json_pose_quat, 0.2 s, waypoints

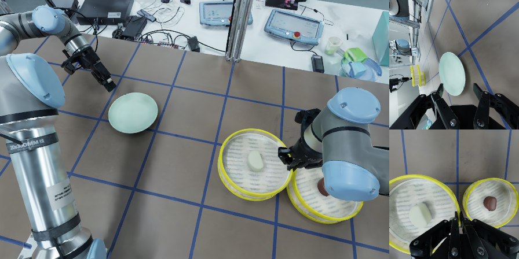R 457 -241 144, 0 0 -100, 1 -100 0, 9. L 659 445 75, -38 -66 -65, 32 56 -76, 80. Camera 154 -10 785, 49 11 -87, 23 -97 1
{"right": {"position": [0.457, -0.241, 0.144], "rotation": [0.001, 1.000, 0.005, 0.000], "gripper": 0.009}, "left": {"position": [0.659, 0.445, 0.075], "rotation": [0.108, -0.231, -0.877, 0.407], "gripper": 0.080}}

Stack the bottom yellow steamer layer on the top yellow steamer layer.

{"right": {"position": [0.457, -0.242, 0.148], "rotation": [-0.005, 1.000, 0.004, 0.002], "gripper": 0.000}, "left": {"position": [0.658, 0.444, 0.076], "rotation": [0.108, -0.231, -0.876, 0.409]}}
